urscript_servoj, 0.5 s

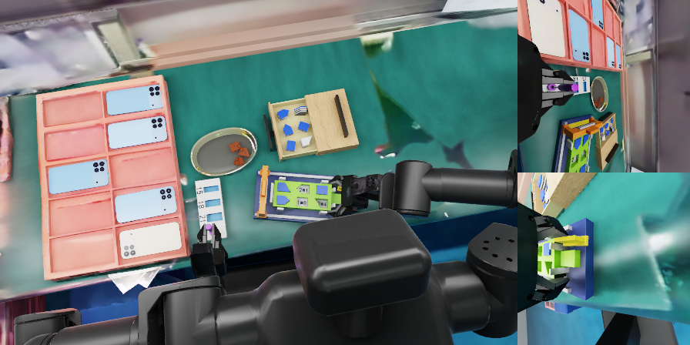R joints -47 -59 91 -124 140 -44 -6, 258 -120 33, 10 46 -88, -98 22 0, 76. L joints 4 77 -83 -131 35 -27 66, 203 229 129, 85 -6 -52, -7 -100 -1, 15. Camera 65 122 1175, 25 -4 -97, -14 -99 0
servoj([-0.8206, -1.0243, 1.5802, -2.1693, 2.4428, -0.7623, -0.1046]) # right
rq_move(73) # right
servoj([0.0633, 1.3424, -1.4404, -2.2801, 0.6024, -0.4693, 1.1522]) # left
rq_move(219) # left

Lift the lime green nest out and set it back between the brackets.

servoj([-0.8213, -1.0238, 1.5802, -2.1700, 2.4417, -0.7648, -0.1041]) # right
rq_move(104) # right
servoj([0.0665, 1.3227, -1.4441, -2.2444, 0.6033, -0.4713, 1.1404]) # left
rq_move(255) # left
